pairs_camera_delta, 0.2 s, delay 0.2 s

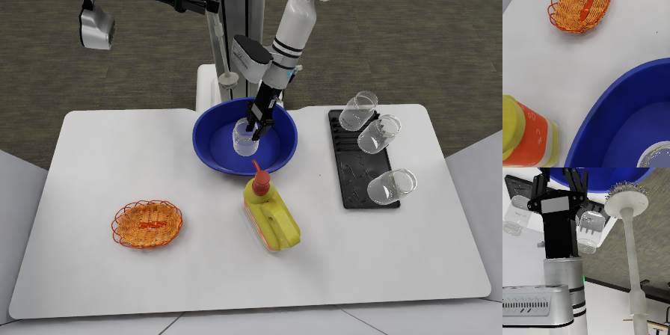R -72 -299 424, 93 3 38, -21 -80 57, 15. L 6 -90 584, -30 66 69, -46 -74 50, 26. Camera 650, 2 -36 -93

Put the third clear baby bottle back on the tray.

R: position x=+0 y=+0 z=+0 rotation rx=+0.0 ry=+0.0 rz=-0.1 grip=-15 | L: position x=-4 y=+8 z=+21 rotation rx=+0.0 ry=+0.0 rz=+0.2 grip=-2
